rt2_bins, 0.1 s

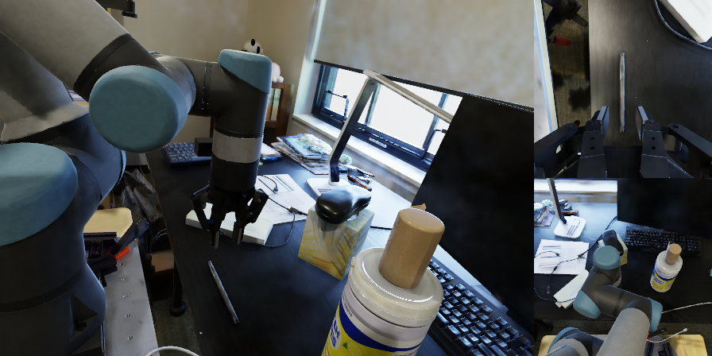R 270 36 126, -1 0 -100, 100 -2 -1, 32. Camera 85 -367 448, 48 77 -41, 87 -46 14

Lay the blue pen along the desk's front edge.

1 128 128 128 128 128 128 158
